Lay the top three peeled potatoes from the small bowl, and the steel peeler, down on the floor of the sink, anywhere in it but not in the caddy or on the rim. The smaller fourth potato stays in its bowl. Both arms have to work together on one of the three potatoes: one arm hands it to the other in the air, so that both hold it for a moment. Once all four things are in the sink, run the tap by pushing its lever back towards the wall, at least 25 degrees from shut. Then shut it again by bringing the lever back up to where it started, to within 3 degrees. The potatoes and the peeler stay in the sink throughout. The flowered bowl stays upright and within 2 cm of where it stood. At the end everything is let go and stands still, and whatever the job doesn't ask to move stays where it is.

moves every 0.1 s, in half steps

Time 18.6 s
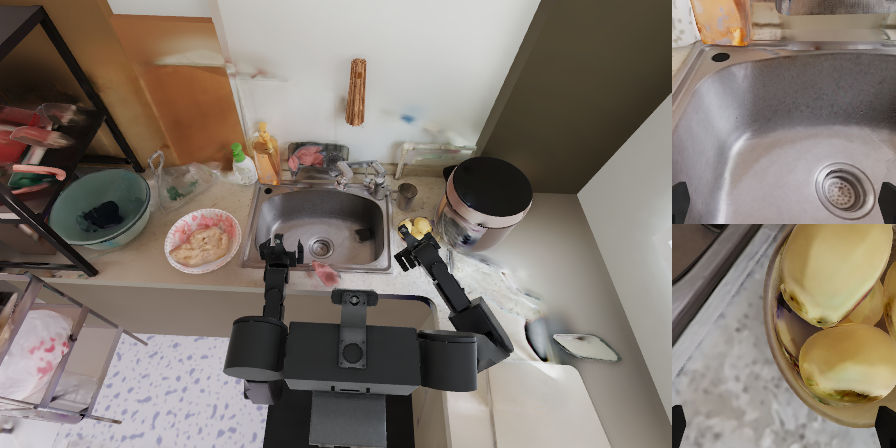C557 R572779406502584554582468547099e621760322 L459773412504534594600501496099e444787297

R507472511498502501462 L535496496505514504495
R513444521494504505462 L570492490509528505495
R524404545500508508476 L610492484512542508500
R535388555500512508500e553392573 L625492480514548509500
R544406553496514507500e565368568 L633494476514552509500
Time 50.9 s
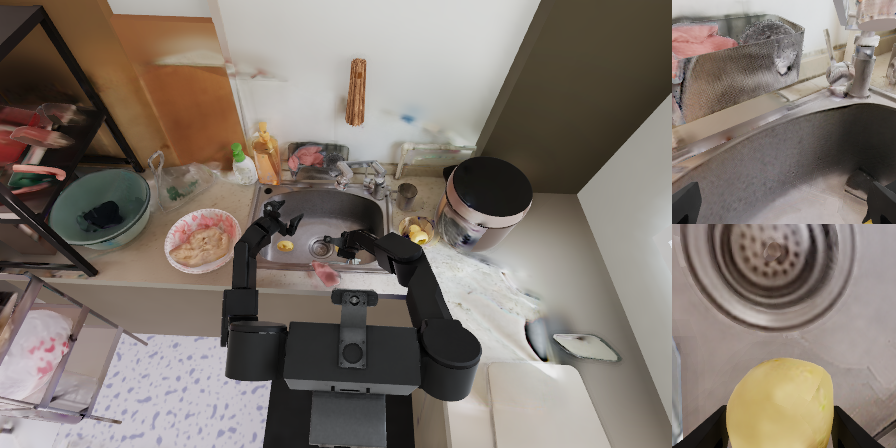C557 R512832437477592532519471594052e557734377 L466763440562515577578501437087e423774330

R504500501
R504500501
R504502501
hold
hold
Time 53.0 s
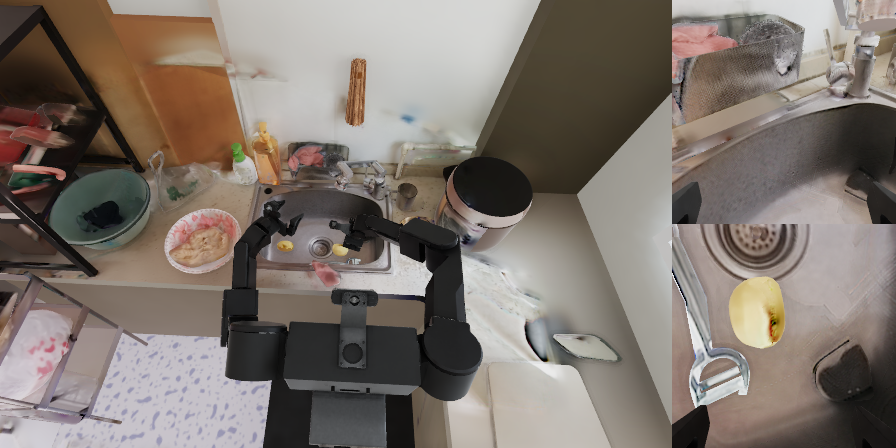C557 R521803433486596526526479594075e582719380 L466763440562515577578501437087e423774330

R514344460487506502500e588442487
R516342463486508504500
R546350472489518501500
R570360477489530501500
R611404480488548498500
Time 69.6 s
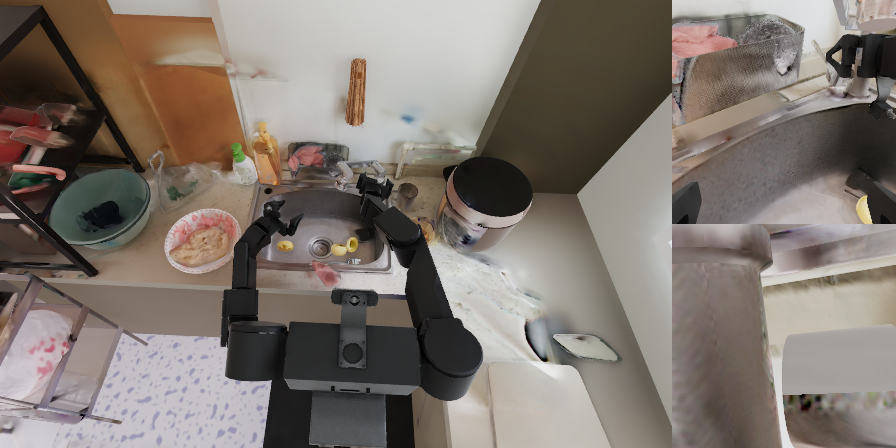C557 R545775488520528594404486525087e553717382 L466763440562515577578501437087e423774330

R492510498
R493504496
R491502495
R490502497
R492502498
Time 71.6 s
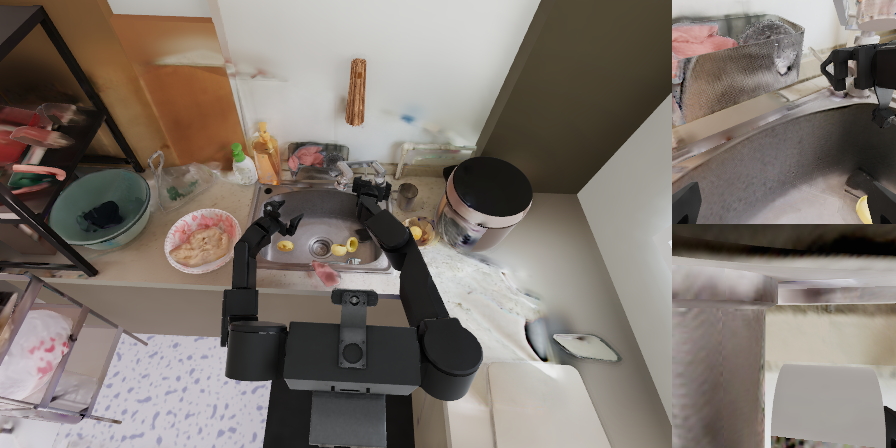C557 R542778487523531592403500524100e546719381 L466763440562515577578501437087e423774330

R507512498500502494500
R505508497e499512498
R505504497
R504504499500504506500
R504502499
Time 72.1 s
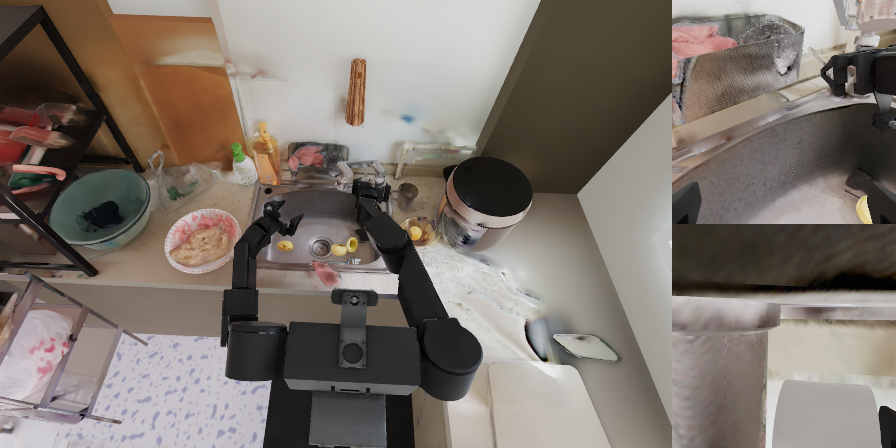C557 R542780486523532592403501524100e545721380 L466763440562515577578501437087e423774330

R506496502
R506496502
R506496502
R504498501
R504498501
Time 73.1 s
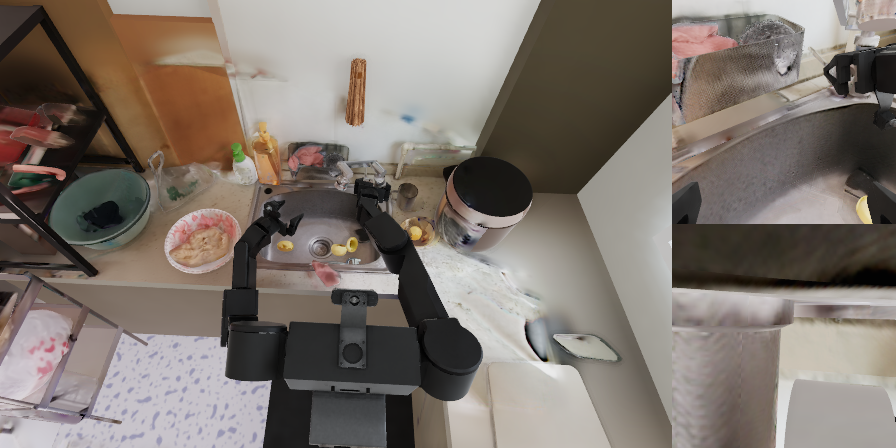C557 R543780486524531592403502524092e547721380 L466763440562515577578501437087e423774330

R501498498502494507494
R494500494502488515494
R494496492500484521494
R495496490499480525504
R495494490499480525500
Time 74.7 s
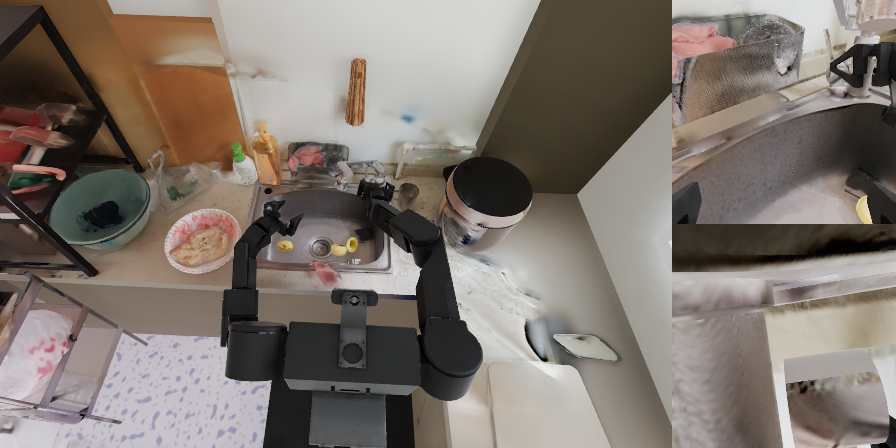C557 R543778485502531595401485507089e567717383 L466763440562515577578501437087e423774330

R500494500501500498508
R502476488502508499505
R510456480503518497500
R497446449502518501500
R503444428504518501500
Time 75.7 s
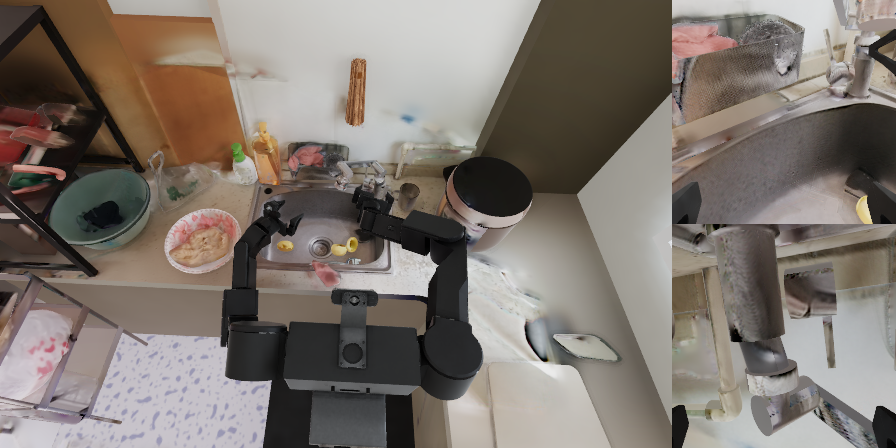C557 R540765463518526595404486522097e581711381 L466763440562515577578501437087e423774330

R519508487
R525510495496506499500
R522510496496506499500
R520510498
R520508498
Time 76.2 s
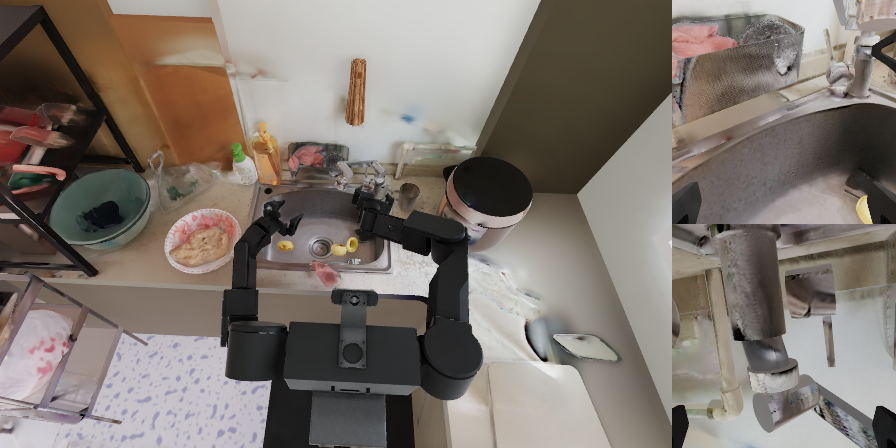C557 R540765462519527594404486523097e582711381 L466763440562515577578501437087e423774330

R520508498
R515508498
R505506497
hold
hold
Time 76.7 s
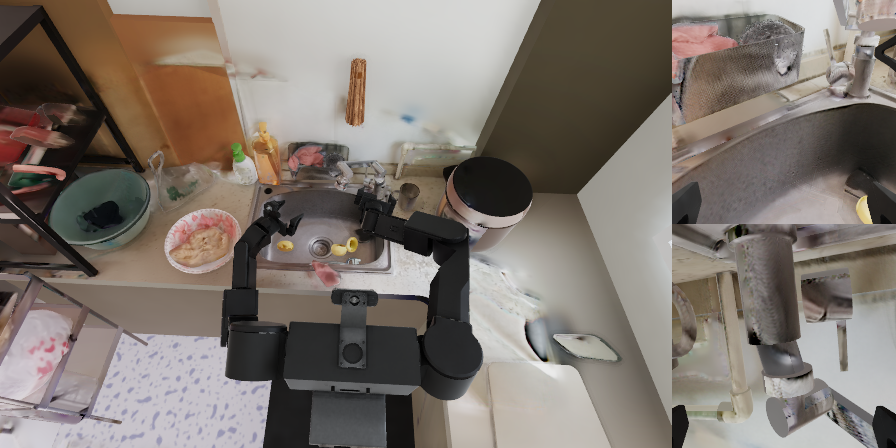C557 R543766462520528594404487525097e583712381 L466763440562515577578501437087e423774330

hold
hold
hold
hold
hold
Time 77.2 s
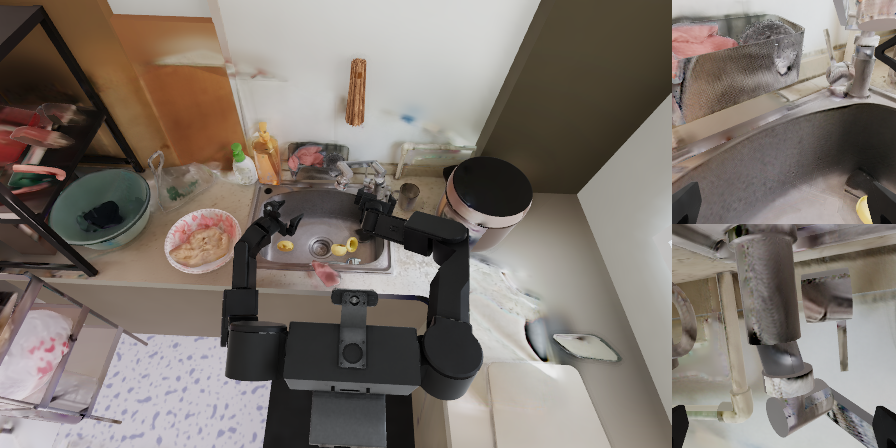C557 R543766462520528594404487525097e583712381 L466763440562515577578501437087e423774330

hold
hold
hold
hold
hold
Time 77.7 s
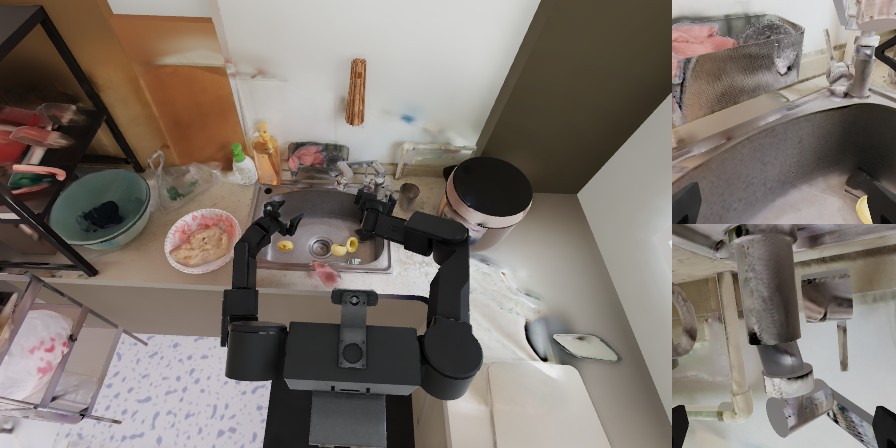C557 R543766462520528594404487525097e583712381 L466763440562515577578501437087e423774330

done
